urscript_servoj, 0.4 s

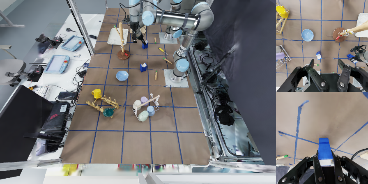R joints 109 -71 105 -95 -94 -6, 357 -128 81, -45 -22 -87, 43 -90 0, 45. L joints -94 -88 -87 -94 90 -4, 476 210 367, 0 0 -100, 3 -100 0, 88. Camera 447 1137 1015, -2 -49 -87, -100 -1 3
servoj([1.9029, -1.2474, 1.8347, -1.6617, -1.6443, -0.1045]) # right
rq_move(123) # right
servoj([-1.6330, -1.5434, -1.5195, -1.6332, 1.5659, -0.0719]) # left
rq_move(0) # left

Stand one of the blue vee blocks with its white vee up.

servoj([1.9039, -1.3057, 1.7754, -1.5456, -1.6437, -0.1045]) # right
rq_move(239) # right
